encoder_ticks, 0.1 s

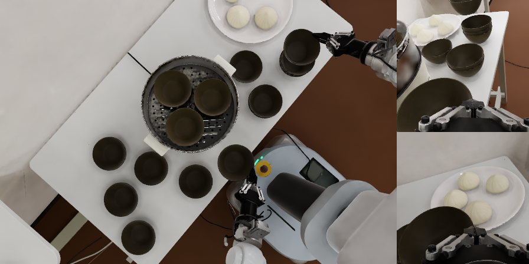R joints -104 11 35 117 93 5 22, 461 -374 178, 81 7 -58, -8 -97 -23, 3. L joints 34 -12 48 -126 -28 4 4, 311 81 157, 39 -71 -59, -92 -33 -21, 3. Camera 482 159 1201, 4 -5 -100, -73 -68 0
861,2175,2443,3376,3107,2101,2296,3,2434,1914,2588,610,1735,2095,2099,3

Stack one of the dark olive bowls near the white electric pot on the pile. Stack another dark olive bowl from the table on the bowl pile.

932,2187,2308,3337,3075,2135,2279,0,2468,1808,2509,602,1772,2196,2152,0
